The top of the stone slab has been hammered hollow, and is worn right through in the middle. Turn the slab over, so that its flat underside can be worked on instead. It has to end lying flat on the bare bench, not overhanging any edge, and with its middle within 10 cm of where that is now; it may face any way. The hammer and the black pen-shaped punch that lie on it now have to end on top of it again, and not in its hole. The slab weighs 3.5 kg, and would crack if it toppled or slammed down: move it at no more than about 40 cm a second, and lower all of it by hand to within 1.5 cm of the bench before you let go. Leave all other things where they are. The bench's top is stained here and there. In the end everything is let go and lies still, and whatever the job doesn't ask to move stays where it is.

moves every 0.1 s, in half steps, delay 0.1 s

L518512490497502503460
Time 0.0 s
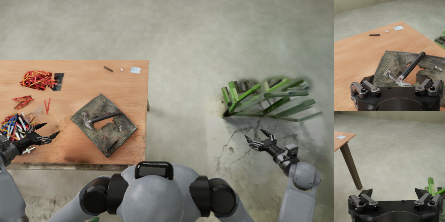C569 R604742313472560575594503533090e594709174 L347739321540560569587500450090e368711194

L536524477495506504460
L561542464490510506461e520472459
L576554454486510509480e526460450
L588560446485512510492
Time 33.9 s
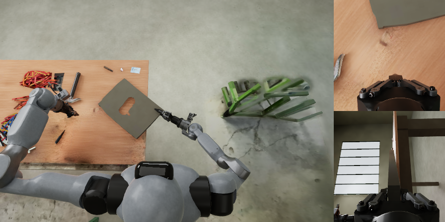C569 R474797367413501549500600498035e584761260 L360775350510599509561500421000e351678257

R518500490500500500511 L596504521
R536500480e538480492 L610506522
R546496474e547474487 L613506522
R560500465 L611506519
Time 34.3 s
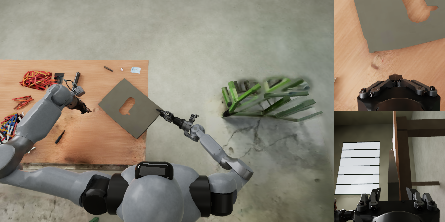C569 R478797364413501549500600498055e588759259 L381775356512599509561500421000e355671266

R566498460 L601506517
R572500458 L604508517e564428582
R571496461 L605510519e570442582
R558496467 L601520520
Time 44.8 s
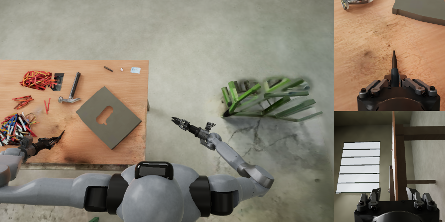C569 R502797351413501549500600498055e605747250 L322798321523582552591500459016e352667246

L528442534
L551444554
L576462580
L581482589
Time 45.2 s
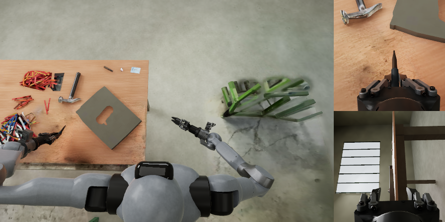C569 R502797351413501549500600498055e605747250 L328789327522583551591501459016e354659246

L592492593503500497490
L590496591
L592496590
L587494591503498497490
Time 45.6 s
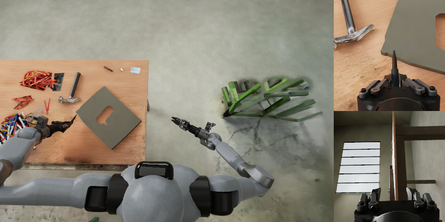C569 R502797351413501549500600498055e605747250 L345788345522583551592501460016e353663247

L587492594
L589492593
L579494585e488626492
L570494580505498496490
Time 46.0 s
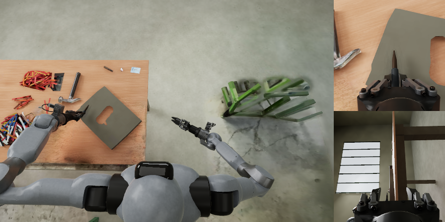C569 R502797351413501549500600498055e605747250 L361789361521584551592501461016e350679246

L556496566505498496490
L540500553506498498490e512606505
L520508533e512576505
L517514520
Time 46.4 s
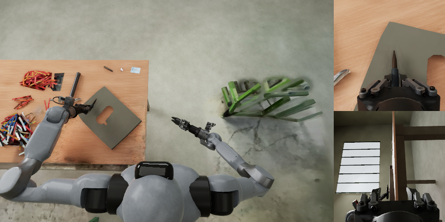C569 R502797351413501549500600498055e605747250 L371791372521583552592501461016e351702247

L503514510
L504512507
L501506504e499494508
L501500504e498490507
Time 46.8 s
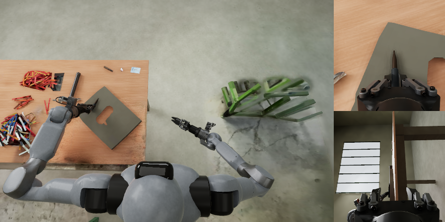C569 R502797351413501549500600498055e605747250 L372793374521582553592501462016e352707247

hold
hold
hold
L498500501500500500525
L500500500500500500525
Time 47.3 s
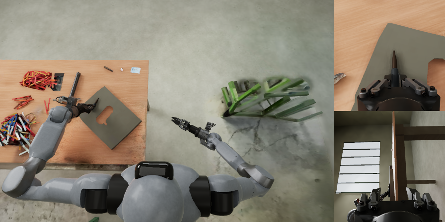C569 R502797351413501549500600498055e605747250 L372793374521582553592501462017e352706248

L500500500500500500520
L500500500499500498505
hold
hold
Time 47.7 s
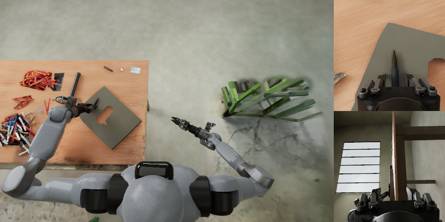C569 R502797351413501549500600498055e605747250 L372793374521582552592500462039e352706248

hold
L502478499
L499454496
L475428508503500500515
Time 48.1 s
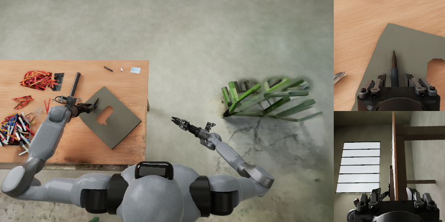C569 R502797351413501549500600498055e605747250 L372791374522583552593500462039e352705248

L457420518501498502515
L424444540501486502510
L404472560503476500500
L398498562502476499500
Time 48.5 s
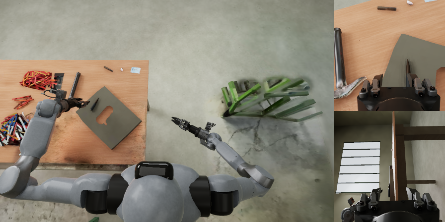C569 R502797351413501549500600498055e605747250 L361779379518583553594500467053e351701250

L393504562501478502500
L394508563500476500500
L395510562500474500500
L414516550500482500500
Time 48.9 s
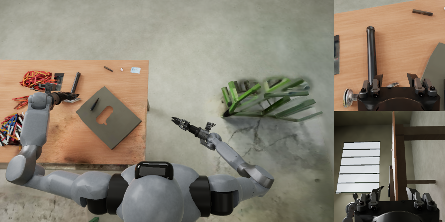C569 R502797351413501549500600498055e605747250 L341781391509582556599500483053e354705262

L435522534500490500500
L463530518
L482532507
L496520501
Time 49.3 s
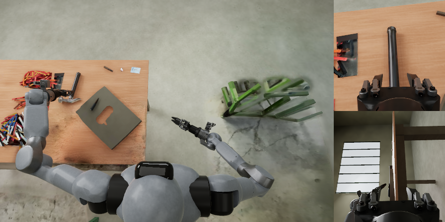C569 R502797351413501549500600498055e605747250 L330785397506582557599500490053e357708271

L499510498
hold
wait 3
L501514504
L501526510
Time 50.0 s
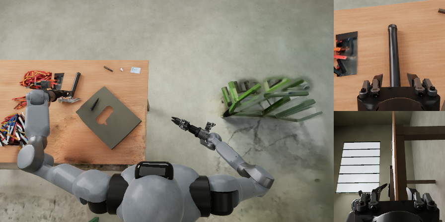C569 R502797351413501549500600498055e605747250 L330787398505582557599500490053e358710273

L503536516
L501538520
L500532518
L498524513
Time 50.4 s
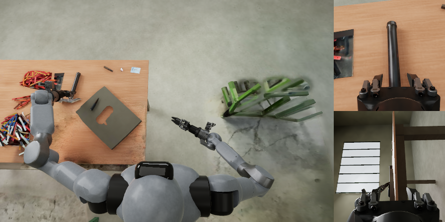C569 R502797351413501549500600498055e605747250 L331795401506582556599500489053e361713277

L495514510
L498512507
L500506506500500500460
L500500503500500500460e497492503
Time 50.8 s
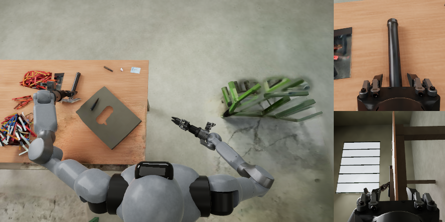C569 R502797351413501549500600498055e605747250 L331798403506582556599500490048e364714281

L498496501502500499460e496490498
L496498498500500500474
L497498500500498500474
L497496500500498500474
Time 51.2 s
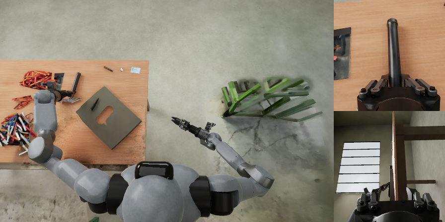C569 R502797351413501549500600498055e605747250 L331798403506582556599500489027e364714281

L497496500
L497498500
L497498500
L497498500
L497496500
L497496500
L497498500
L497498500
L497498500
L497498500
L497498500
L497498500
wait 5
L502472499
L505446496
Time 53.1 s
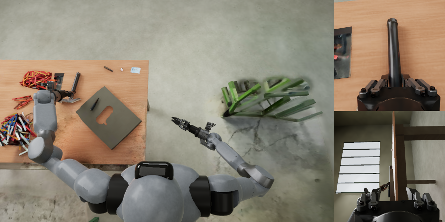C569 R502797351413501549500600498055e605747250 L331798402506583556600500490027e363713280

L524414488
L549398480
L583428456504518499490
L605468432503532500490
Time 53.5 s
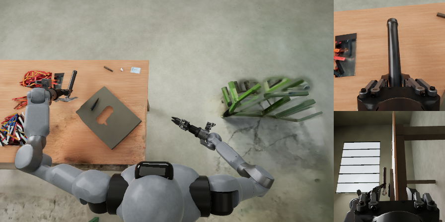C569 R502797351413501549500600498055e605747250 L335783397506582556600500490027e356706270

L611498417498532501490
L611498417500528500490
L611500417500526500490
L611502414498526501490
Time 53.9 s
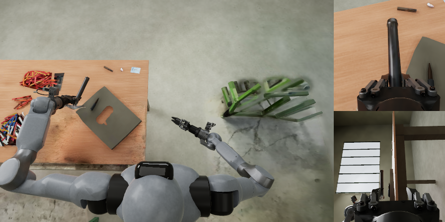C569 R502797351413501549500600498055e605747250 L354780381516582555596500471027e351695253

L611502414500526500490
L611502414500526500490
L607502412499526498490
L609500413499526498490
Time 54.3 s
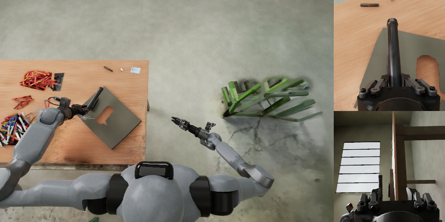C569 R502797351413501549500600498055e605747250 L374780364525582551589501455027e350683243

L607500412499524498490
L609502413500526497490e510440481
L604506415500528500490e509446489
L601510418500530500490
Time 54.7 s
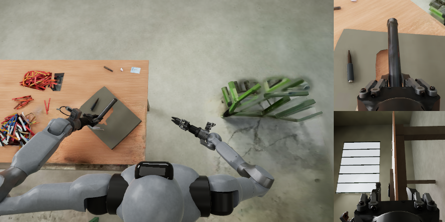C569 R502797351413501549500600498055e605747250 L394781347533582546580501441027e351673237

L579520438500518497490
L553536455499506498490
L531538474
L527534485
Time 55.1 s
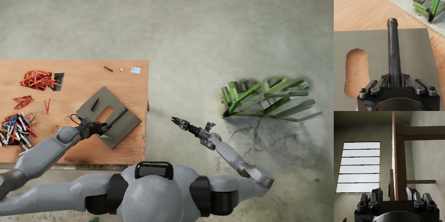C569 R502797351413501549500600498055e605747250 L406786336537583542574501433027e352669237

L516526494
L512522495
L506516498
L506512498
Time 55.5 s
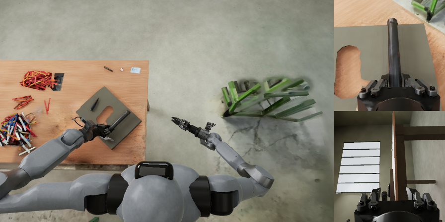C569 R502797351413501549500600498055e605747250 L408791334538583542574501432027e351672239

L506506500
L506502500
L506500500
L507500499
L507500499
L507500499
L508500501
L508498501
L506498500
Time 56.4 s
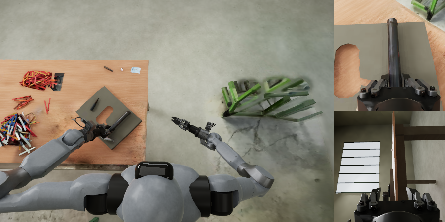C569 R502797351413501549500600498055e605747250 L409792334538582542574501433027e351673239

L506498500
L506498500
L506502500
L504506502
L503506500499500498528
L503502500500500500528
L503500500500500500523
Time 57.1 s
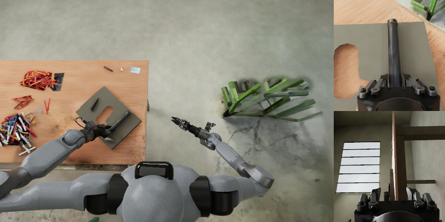C569 R502797351413501549500600498055e605747250 L409793335538582542574501432039e351673240

L503502497500500500507
L503502497
L502502496
L502504496
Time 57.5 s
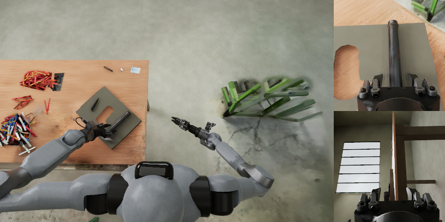C569 R502797351413501549500600498055e605747250 L409792335538582543574501433053e351673239

L500480494
L499456493
L492424494
L488406492
L464402491
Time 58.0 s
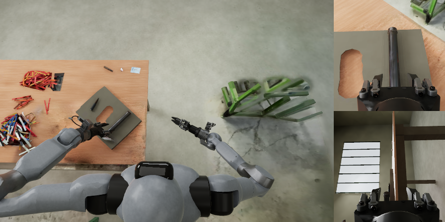C569 R502797351413501549500600498055e605747250 L408781333538582542574500433054e353665235

L444408490
L417424489e538420465
L401434492e537430476
L410458490
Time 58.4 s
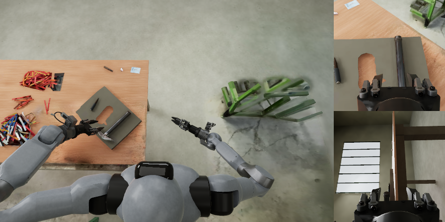C569 R502797351413501549500600498055e605747250 L396763331539582542573500432054e359650226

L428468493
L451478492
L459482495
L481494496
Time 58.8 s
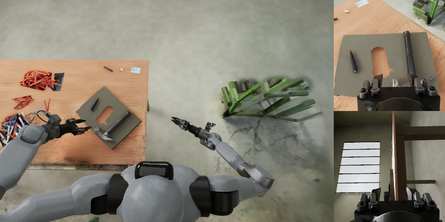C569 R502797351413501549500600498055e605747250 L383756330538582542573501432054e363644223

L492500496
L499504496
L499504496
L499504496
L500504497
L500504497
L500504497
L500504497
L500504497
L500504497
hold
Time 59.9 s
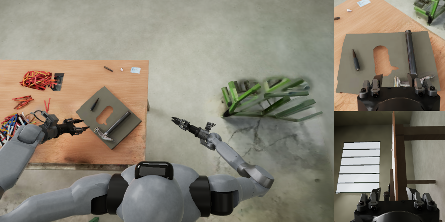C569 R502797351413501549500600498055e605747250 L382755330538582542574501432054e364643223

hold
hold
hold
hold
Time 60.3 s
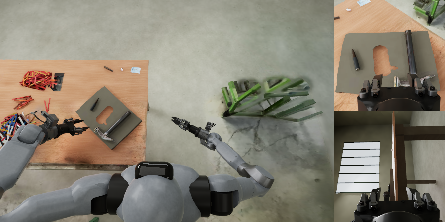C569 R502797351413501549500600498055e605747250 L382755330538582542574501432054e364643223

hold
hold
hold
hold
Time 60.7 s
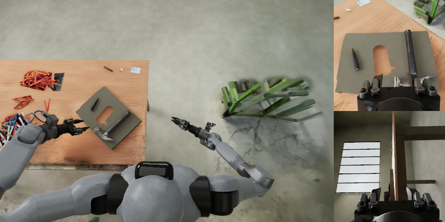C569 R502797351413501549500600498055e605747250 L382755330538582542574501432054e364643223

hold
hold
hold
hold
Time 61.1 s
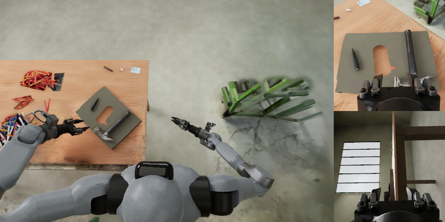C569 R502797351413501549500600498055e605747250 L382755330538582542574501432054e364643223

done
